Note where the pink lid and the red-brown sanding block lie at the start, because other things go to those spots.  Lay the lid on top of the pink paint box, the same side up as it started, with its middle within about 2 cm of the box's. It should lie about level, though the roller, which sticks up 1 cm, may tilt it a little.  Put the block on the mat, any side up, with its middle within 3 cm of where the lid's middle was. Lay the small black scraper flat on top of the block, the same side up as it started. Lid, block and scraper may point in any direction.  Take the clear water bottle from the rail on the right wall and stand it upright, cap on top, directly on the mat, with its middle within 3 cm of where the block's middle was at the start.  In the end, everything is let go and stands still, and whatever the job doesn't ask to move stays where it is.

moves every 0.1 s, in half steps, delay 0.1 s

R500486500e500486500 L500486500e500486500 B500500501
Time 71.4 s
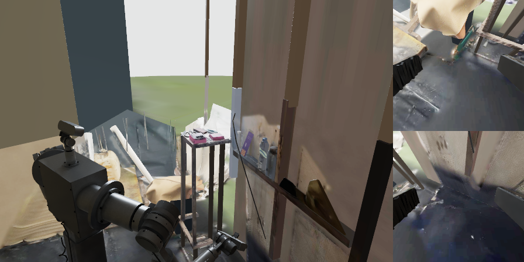C520 R571817605549564559577500436096e485783496 L357839757546570555577501436096e268786654 E500523

R500472500e500472500 L500472500e500472500
R500464500e500464500 L500464500e500464500
R500464500e500464500 L500464500e500464500
R500464500e500464500 L500464500e500464500
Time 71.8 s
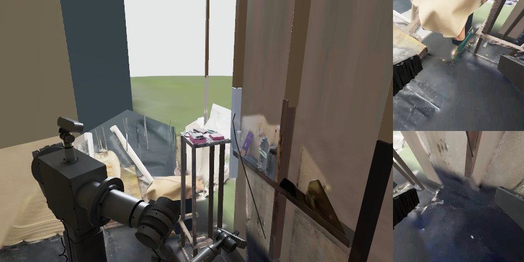C520 R571812605549564559577500436096e485778496 L357834757546570555577501436096e268781654 E500523

R500464500e500464500 L500464500e500464500
R500464500e500464500 L500464500e500464500
R500464500e500464500 L500464500e500466500
R500464500e500464500 L500464500e500466500
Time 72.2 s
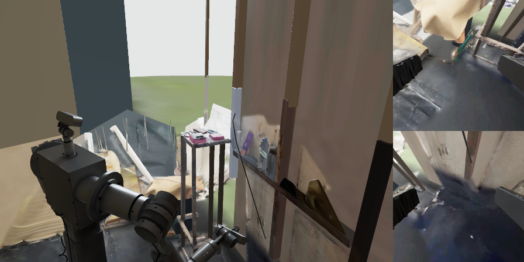C520 R571805605549564559577500436096e485771496 L358827757546570555577500436096e268774654 E500523

R500464500e500464500 L500466500e500464500
R500464500e500464500 L500466500e500464500
R500464500e500464500 L500464500e500464500
R500464500e500464500 L500464500e500464500
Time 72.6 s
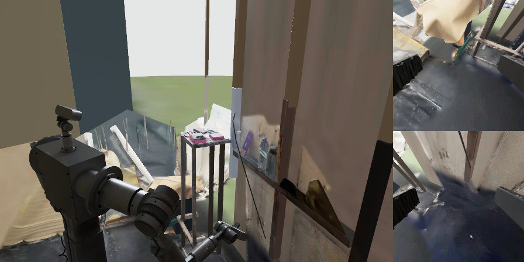C520 R571798605549564559577500436096e485764496 L358820757546570555577501436096e268767654 E500523

R500464500e500464500 L500464500e500464500
R500464500e500464500 L500464500e500464500
R500464500e500464500 L500464500e500464500
R500464500e500464500 L500464500e500464500
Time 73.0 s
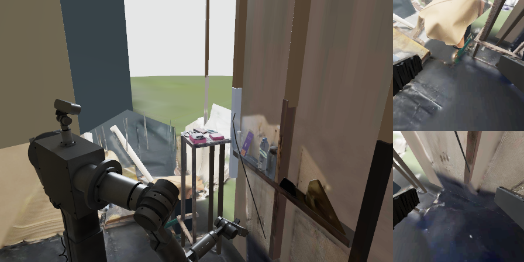C520 R571791605549564559577500436096e485757496 L358813757546570555577501436096e268760654 E500523

R500464500e500464500 L500464500e500466500
R500464500e500464500 L500464500e500466500
R500464500e500464500 L500464500e500464500
R500464500e500464500 L500464500e500464500
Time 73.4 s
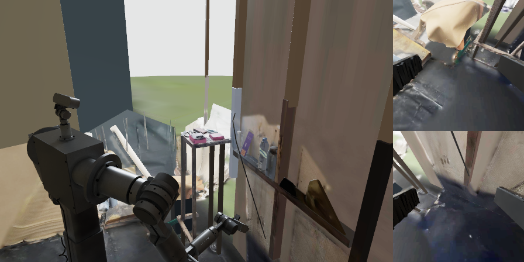C520 R571784605549564559577500436096e485750496 L358806757546570555577500436096e268753654 E500523

R500464500e500464500 L500464500e500464500
R500464500e500464500 L500464500e500464500
R500464500e500464500 L500464500e500464500
R500466500e500464500 L500466500e500464500
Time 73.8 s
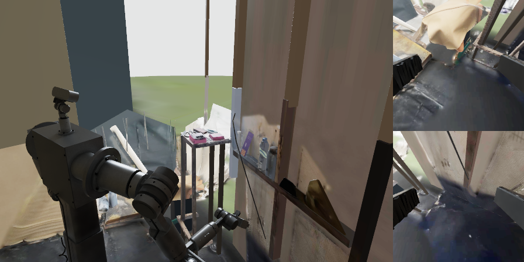C520 R571777605549564559577500436096e485743496 L358799757546570555577500436096e268746654 E500523

R500466500e500464500 L500466500e500464500
R500464500e501464502 L500464500e500466500
R500464500e501464502 L500464500e500466500
R500464500e500464500 L500464500e500464500
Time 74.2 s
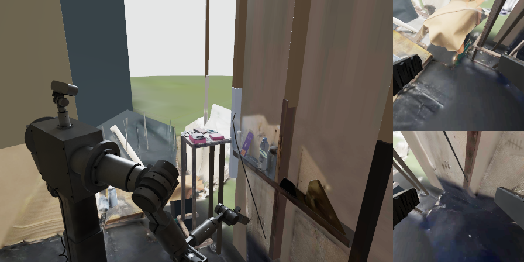C520 R571770605549564559577500436096e485736496 L358792757546570555577500436096e268739654 E500523

R500464500e500464500 L500464500e500464500
R500464500e500464500 L500464500e500464500
R500464500e500464500 L500464500e500464500
R500464500e500464500 L500464500e500464500
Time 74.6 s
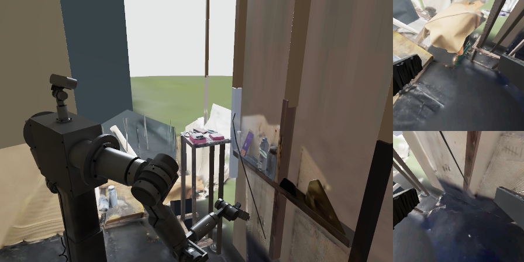C520 R571763605549564559577500436096e485729496 L358785757546570555577500436096e268732654 E500523

R500464500e500464500 L500464500e500464500
R500464500e500464500 L500464500e500464500
R500464500e500464500 L500464500e500464500
R500464500e500464500 L500464500e500464500
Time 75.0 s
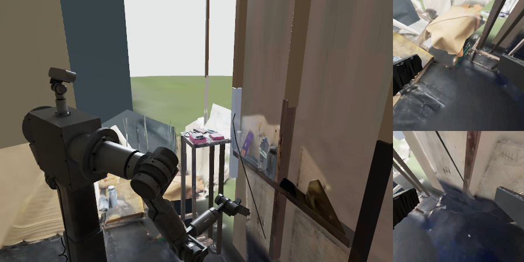C520 R571756605549564559577500436096e485722496 L358778757546570555577500436096e268725654 E500523

R500464500e500464500 L500464500e500464500
R500464500e500464500 L500464500e500466500
R500466500e500464500 L500464500e500466500
R501466502e500464500 L500466500e500464500
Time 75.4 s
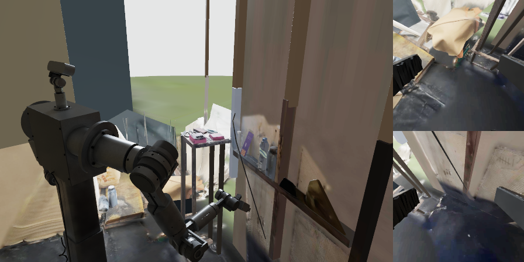C520 R571749605549564559577500436096e485715496 L357771757546570555577500436096e268718654 E500523

R500464500e501464502 L500464500e500464500
R500464500e500464500 L500464500e500464500
R500464500e500464500 L500464500e500464500
R500464500e500464500 L500464500e500464500
